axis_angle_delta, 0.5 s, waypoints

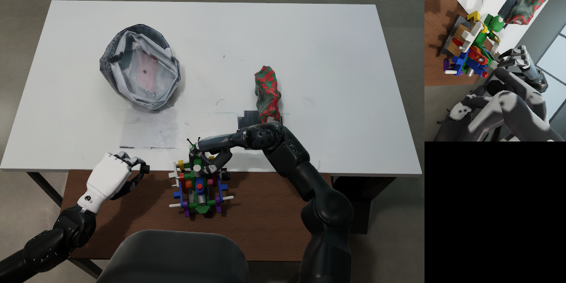R 453 16 175, -79 57 -23, 57 82 3, 20, tips -74 91 151, -80 134 160, -83 101 130, -110 121 131, -96 103 84. L 432 149 220, 25 -86 -45, 59 -23 78, 20, tips 65 99 154, 69 142 159, 74 111 130, 101 133 132, 88 112 84. Camera 28 -40 1102, 49 2 -87, 5 -100 1

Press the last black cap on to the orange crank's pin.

right position: 0.0 0.0 0.0; rotation: 0.50 -0.48 0.72 0.1; gripper: 0.0; thumb: 0.0 0.0 0.0; index: 0.0 -0.1 0.0; ring: 0.0 0.0 0.0
left position: 0.0 -1.8 -7.6; rotation: -0.87 0.31 0.38 17.7; gripper: 0.0; index: 0.0 0.0 0.0; middle: 0.0 0.0 0.0; ring: 0.0 0.0 0.0
